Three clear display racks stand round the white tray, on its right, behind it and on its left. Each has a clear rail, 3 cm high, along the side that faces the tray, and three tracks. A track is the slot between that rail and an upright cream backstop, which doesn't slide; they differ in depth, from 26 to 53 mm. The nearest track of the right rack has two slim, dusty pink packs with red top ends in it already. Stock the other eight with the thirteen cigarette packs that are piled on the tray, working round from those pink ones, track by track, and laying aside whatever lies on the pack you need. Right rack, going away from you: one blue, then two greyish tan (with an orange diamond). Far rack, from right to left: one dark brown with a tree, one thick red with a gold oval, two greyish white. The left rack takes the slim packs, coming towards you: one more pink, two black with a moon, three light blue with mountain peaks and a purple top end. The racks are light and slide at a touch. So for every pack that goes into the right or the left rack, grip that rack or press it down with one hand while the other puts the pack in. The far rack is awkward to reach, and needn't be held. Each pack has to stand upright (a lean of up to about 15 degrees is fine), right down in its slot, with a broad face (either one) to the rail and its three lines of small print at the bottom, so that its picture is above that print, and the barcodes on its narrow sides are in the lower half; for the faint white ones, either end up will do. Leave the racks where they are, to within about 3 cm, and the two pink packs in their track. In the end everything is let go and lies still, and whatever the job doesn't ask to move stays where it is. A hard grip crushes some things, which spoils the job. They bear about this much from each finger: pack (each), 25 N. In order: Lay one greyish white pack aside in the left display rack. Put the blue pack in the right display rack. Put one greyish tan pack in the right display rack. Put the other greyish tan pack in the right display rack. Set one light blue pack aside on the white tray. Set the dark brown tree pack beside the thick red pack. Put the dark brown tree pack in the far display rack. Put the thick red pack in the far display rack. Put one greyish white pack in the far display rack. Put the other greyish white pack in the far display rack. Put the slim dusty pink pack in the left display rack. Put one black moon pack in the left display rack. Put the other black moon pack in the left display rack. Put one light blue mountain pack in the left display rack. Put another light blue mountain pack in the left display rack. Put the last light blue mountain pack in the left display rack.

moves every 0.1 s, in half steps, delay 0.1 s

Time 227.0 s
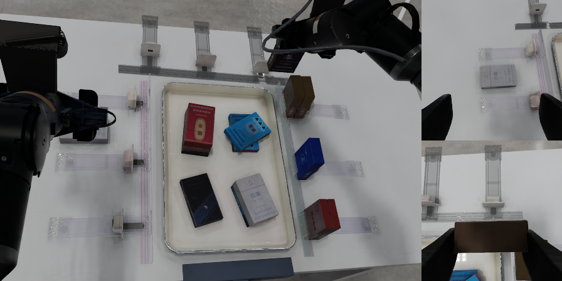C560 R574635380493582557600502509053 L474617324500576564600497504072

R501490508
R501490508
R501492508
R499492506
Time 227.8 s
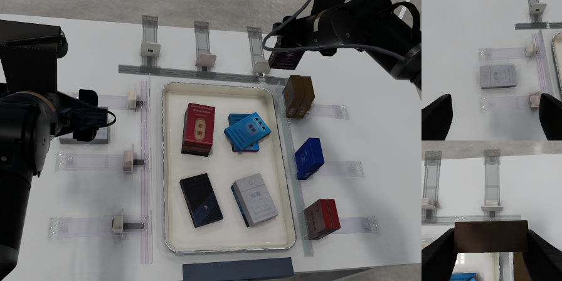C560 R575633381493581558600502509053 L474617324500576564600497504072

hold
hold
hold
R505518513508504499500
R511536525514508498500
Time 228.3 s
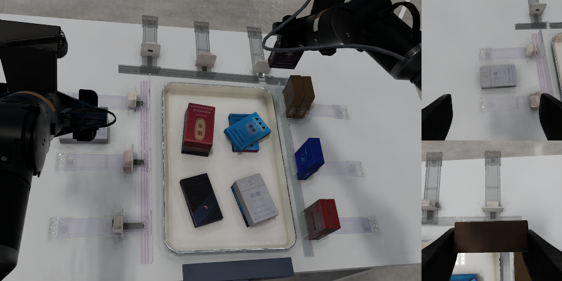C560 R574633381493580559600502510053 L474617324500576564600497504072

R509562531520508500500
R505580531522506500500
R500568522518502502500
R495562511512498503500
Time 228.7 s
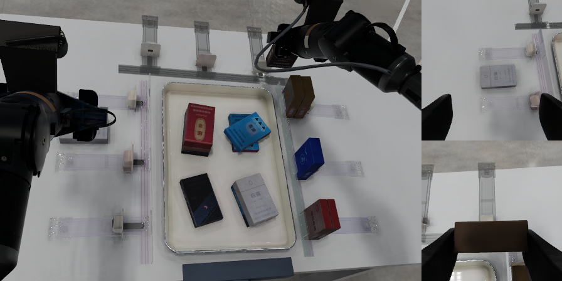C560 R576642386495573568600500507053 L474617324500576564600497504072

R487558505509494507500
R489548511505496507500
R494540519
R500526522
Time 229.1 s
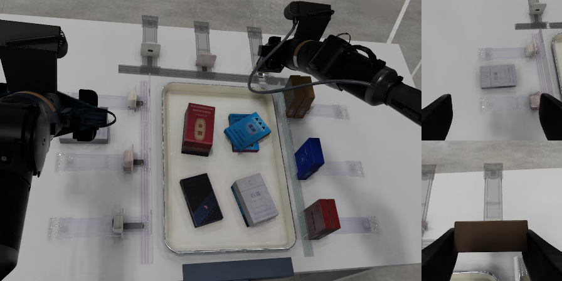C560 R574650388491569572599502511053 L474617324500576564600497504072

R503516525
R504510519
R503512510
R504518504
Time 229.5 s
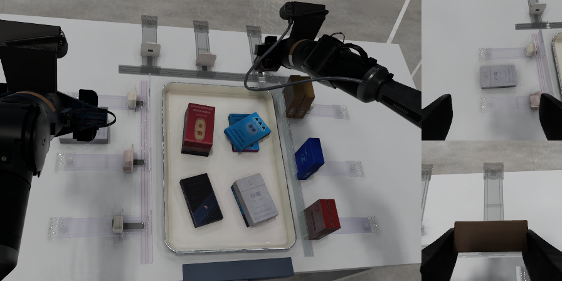C560 R574653391491569572599501511053 L474617324500576564600497504072

R502522504496502502500
R504526504490502501500
R503526506488502499500
R506520505488504499500
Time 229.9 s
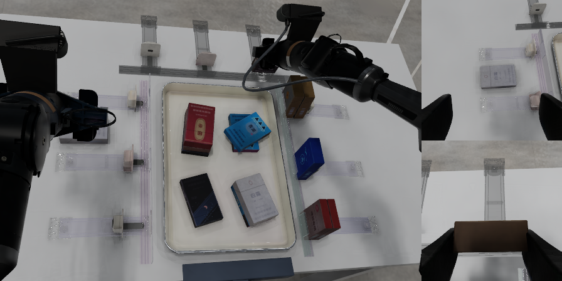C560 R573655392490570571599502512053 L474617324500576564600497504072

R508522499488504499500
R508522497488504499500
R508522497490504501500
R508522497490504501500
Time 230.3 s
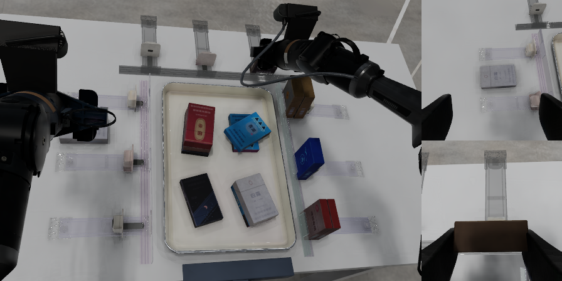C560 R573658392491573567599502512053 L474617324500576564600497504072

R508524497490504499500
R508520497492504499500
R509516495494504499500
R509510495494506499500
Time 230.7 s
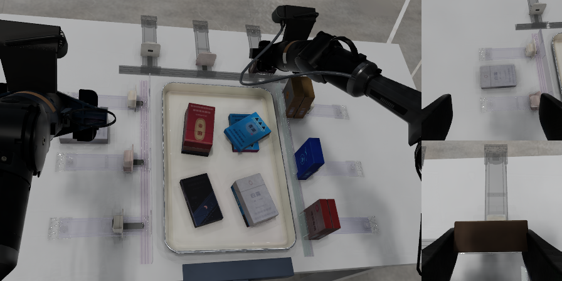C560 R573660392490575566599502512053 L474617324500576564600497504072

R509510495496506500500
R509510495496504500500
R506510497496504500500
R506508497
R506508497
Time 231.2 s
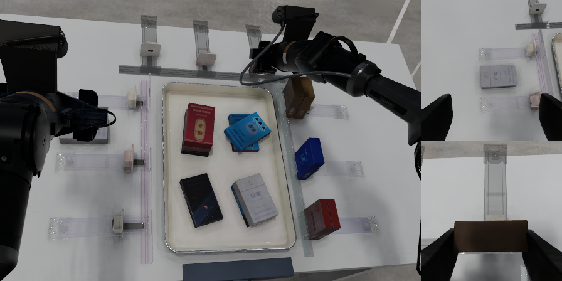C560 R573660392491575565599502512053 L474617324500576564600497504072

R504504498
hold
hold
hold
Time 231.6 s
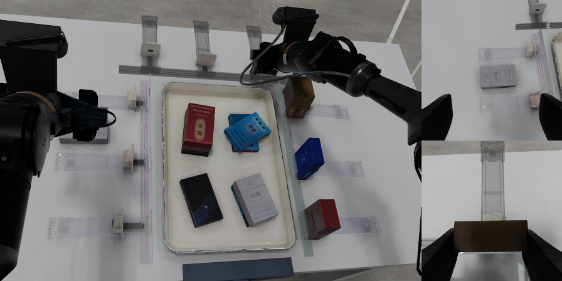C560 R574661392492576565599501511052 L474617324500576564600497504072

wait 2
R498504500
R498510500
R498508500500500502531
R498508500500500500531
R498506500500498500519
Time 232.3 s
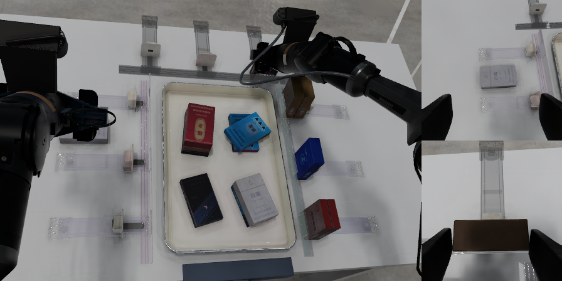C560 R574661392492576564600502509072 L474617324500576564600497504072

R498504500
hold
hold
hold
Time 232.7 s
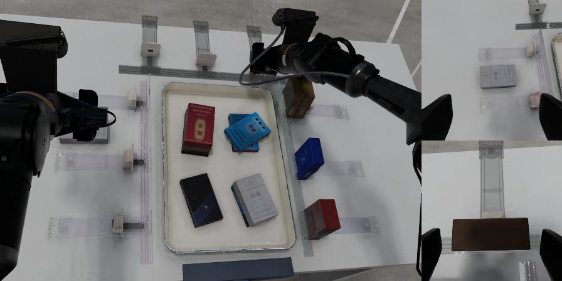C560 R574662392492576564600502509082 L474617324500576564600497504072

R499480488
R501458474
R493444459499488490500
R485438452500478482500
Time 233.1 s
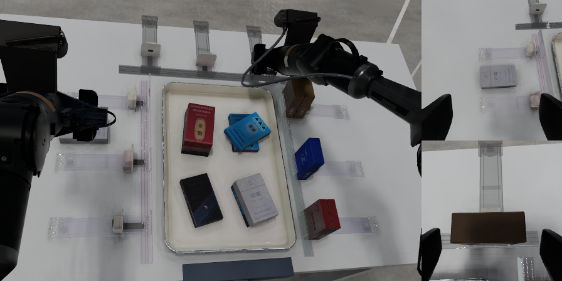C560 R575660390492577564600502510082 L474617324500576564600497504072

R473458453499468474500
R466480458497462470500
R468496464496462467496
R469502468496460467500
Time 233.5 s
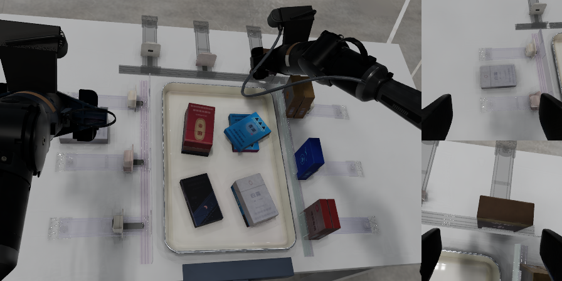C560 R571654384491578562596490526082 L474617324500576564600497504072

R469502472498460468500
R467502474498460468500
R465504474498460468500
R466504476498460468500
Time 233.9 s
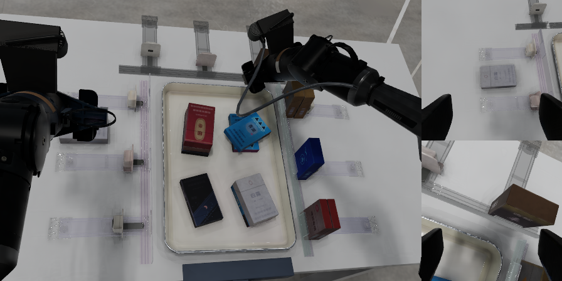C560 R566654380492581559585475547079 L474617324500576564600497504072

R466504476499460470500
R468502476499458470500
R468502476499458470500
R469500474500458468500
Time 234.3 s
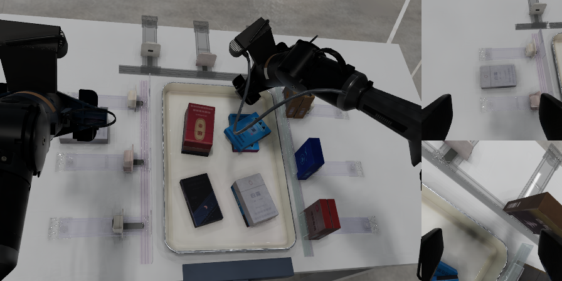C560 R560656377491583555567464565079 L474617324500576564600497504072

R469498474500458468500
R469498472501458470500
R471496475501458470500
R473496473501458470500
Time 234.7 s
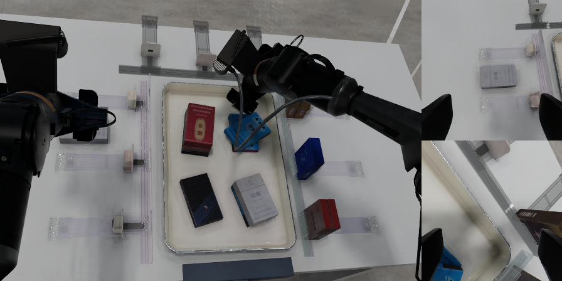C560 R555656373492585553544456578079 L474617324500576564600497504072

R475496473502458468500
R475494473502458468500
R473492473502458468500
R475492471501458470500
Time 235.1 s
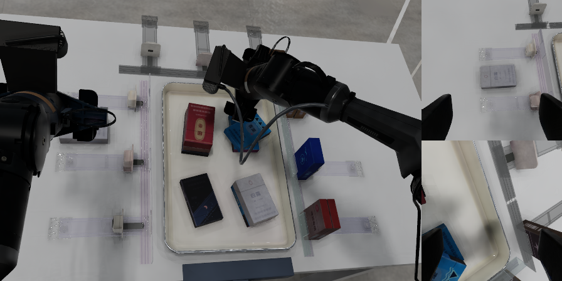C560 R550656369493586551518451585079 L474617324500576564600497504072

R475492471501458470500
R475492471501456470500
R477490471501456470500
R477490471503456470500
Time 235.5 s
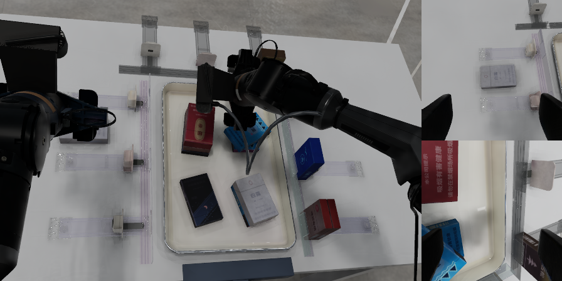C560 R545656365494587549489451587079 L474617324500576564600497504072

R477490469503458470500
R477490469503458470500
R480490468501458470500
R481490470501458470500
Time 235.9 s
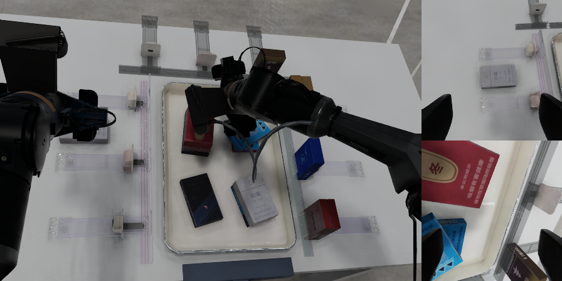C560 R541656360496588548462455581079 L474617324500576564600497504072

R481488470501458470500
R481490470501458470500
R481492468501458470500
R481494468501458470500
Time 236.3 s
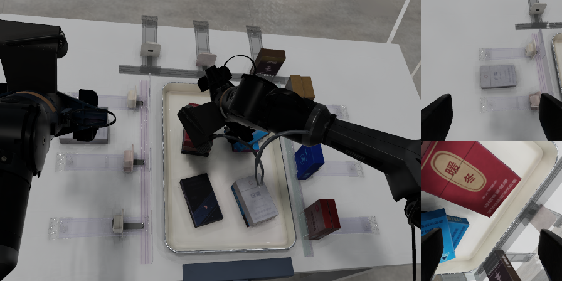C560 R537655354498589546438462569079 L474617324500576564600497504072

R483494468501458470500
R485496468501456470500
R485498468501456470500
R485498468502458468500
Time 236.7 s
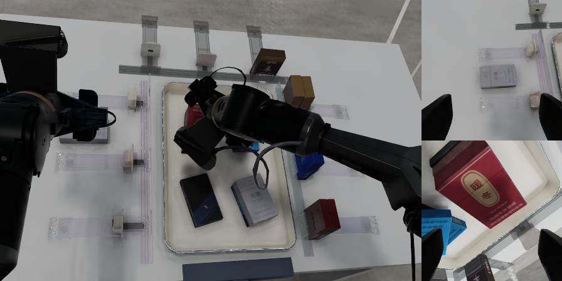C560 R533656349499589546419472552079 L474617324500576564600497504072

R490502467502458468500
R489504469502458468500
R489506471502458468500
R493512473499460470500
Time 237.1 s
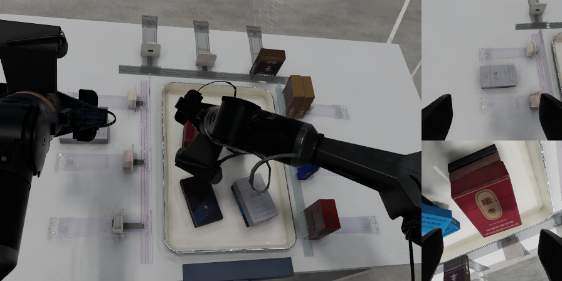C560 R530657343501589546406485531079 L474617324500576564600497504072

R496510479501472476500
R499512488500480482500
R501514492500486486500
R501516494500486486500
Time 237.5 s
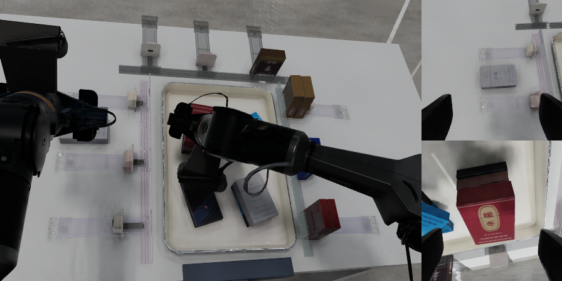C560 R529659340503589546401495516079 L474617324500576564600497504072

R501518494502486486500
R501518494501486488500
R501514494501488490500
R501510494501492492500
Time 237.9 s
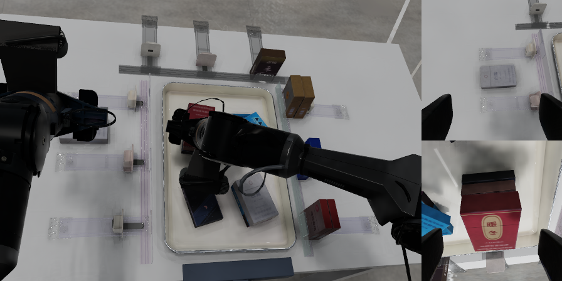C560 R529662340506589546401501511079 L474617324500576564600497504072

R498504496501494494500
R498502496
hold
hold
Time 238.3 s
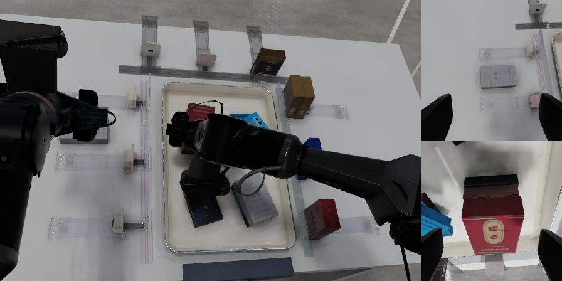C560 R529663339506589546400503509079 L474617324500576564600497504072

hold
hold
hold
hold
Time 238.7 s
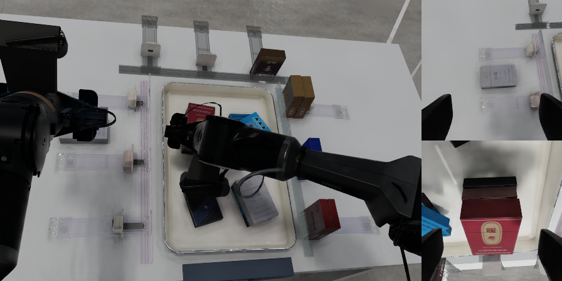C560 R529663339506588546400503507079 L474617324500576564600497504072

hold
R497512506
R497526510
R499534512
R498534514
R501530512500500502500
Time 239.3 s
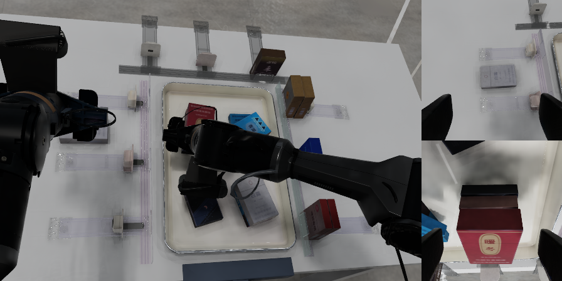C560 R528666339507588546400505505079 L474617324500576564600497504072

R503526512
R505518511
R505510509
R505504507500504502495
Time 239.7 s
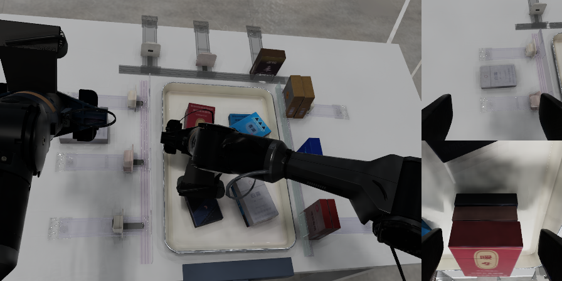C560 R528670340506588547400505504079 L474617324500576564600497504072

R506502505500504502495
R506502505500504502493
R506502505500502502493
R504500502500502502493
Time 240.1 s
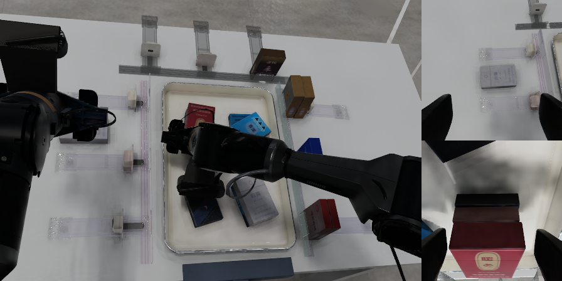C560 R528670341506588546400505505071 L474617324500576564600497504072

R500500500500500500493
R498498500500500500493
R498496500500500500493
R498496500500500500493
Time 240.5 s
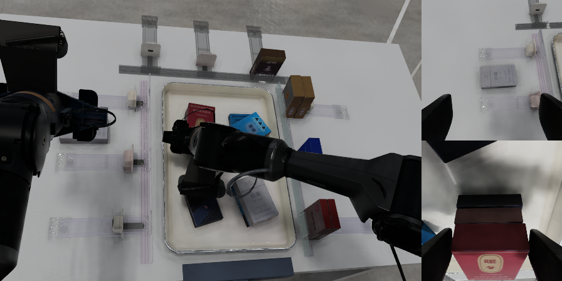C560 R529671341507588546400504506061 L474617324500576564600497504072

R498496500500500500493
R498498500502500502493
R496498500502500502493
R498498500500500500495
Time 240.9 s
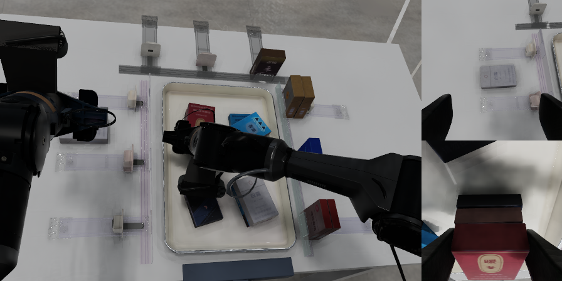C560 R529671341507588546400504506055 L474617324500576564600497504072

R500498500500500500495
R500476502502502502506
R498454504501506506500
R495444511504516515500
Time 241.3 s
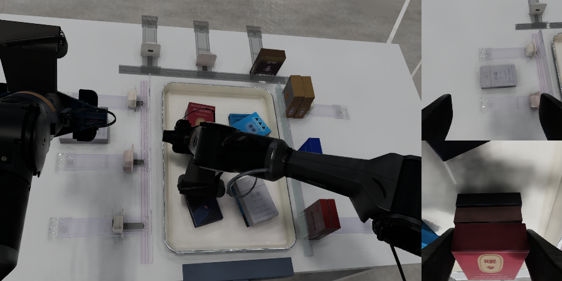C560 R528670341506588547400503506055 L474617324500576564600497504072

R494442515504526521500
R494456519505536527500
R496466522505542529500
R497474524505544531500
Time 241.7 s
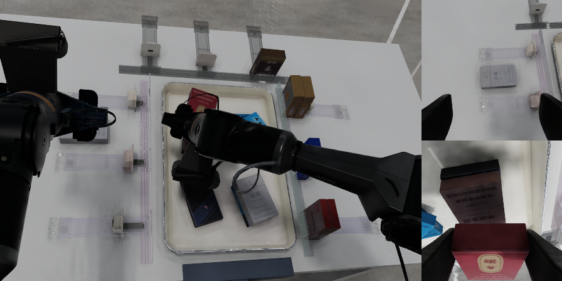C560 R526662344502587549402492518055 L474617324500576564600497504072

R499476526505544531500
R501480526505542531500
R503482527507542531500
R501486526507542531500
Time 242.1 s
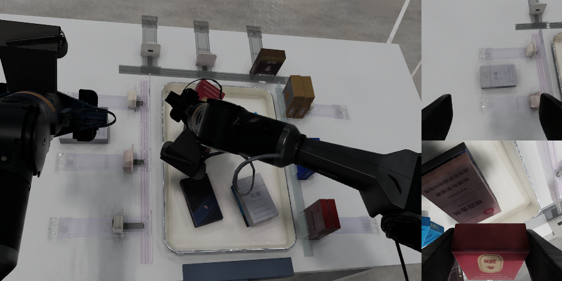C560 R526658348499586551412475540055 L474617324500576564600497504072

R501484526506542533500
R499484526504542533500
R499486526504540535500
R499488526504540535500
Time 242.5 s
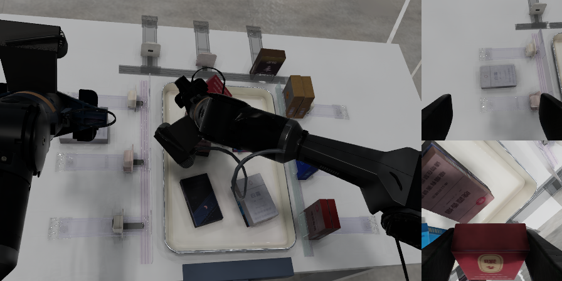C560 R527655352498584554429460558055 L474617324500576564600497504072

R501490526504540535500
R501490524504540535500
R501490524504540535500
R503490525504540535500
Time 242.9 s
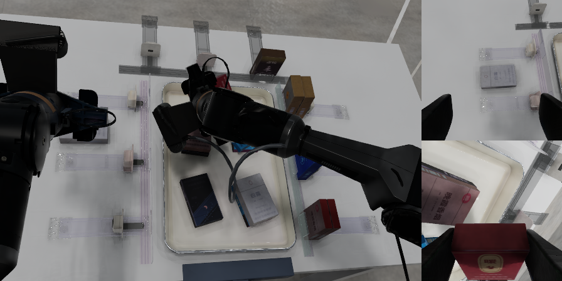C560 R528653356495582557452448571055 L474617324500576564600497504072

R504490523504538535500
R504490523504538535500
R504490523504538535500
R506490521504540537500
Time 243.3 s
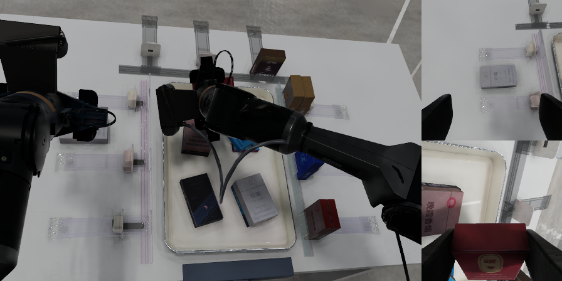C560 R530652359493580560478440577055 L474617324500576564600497504072

R508490521504540537500
R508490521504538537500
R510492519504538537500
R510492519502538536500
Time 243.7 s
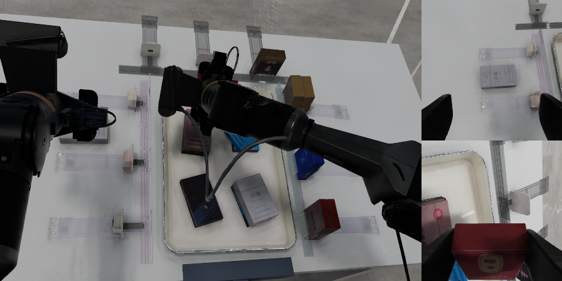C560 R531651362492577563508437577055 L474617324500576564600497504072

R510490517502538536500
R510488517502536536500
R510488519504536537500
R510488519504536537500
